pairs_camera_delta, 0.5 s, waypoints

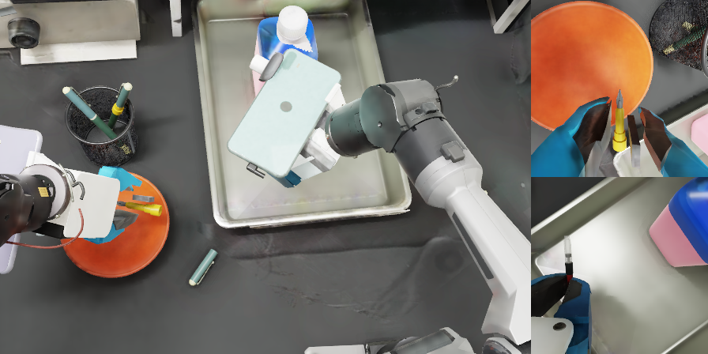R 25 -15 848, -36 11 93, 51 -81 29, 3. L -180 40 803, 13 3 99, 17 -98 1, 6. Camera 866, 9 -36 -93

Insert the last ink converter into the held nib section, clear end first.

R: position x=-44 y=+37 z=-44 rotation rx=-2.6 ry=-9.9 rz=+13.8 grip=-3 | L: position x=+24 y=-21 z=-17 rotation rx=+7.7 ry=+4.4 rz=+14.5 grip=-6
